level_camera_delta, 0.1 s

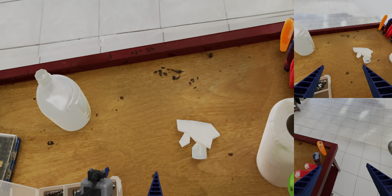R 302 651 459, -32 62 72, 92 1 40, 103. L -145 669 193, 16 42 89, 99 -5 -16, 91. Camera 796, -15 88 45, 99 17 0

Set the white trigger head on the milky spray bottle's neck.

L521504524489506501491
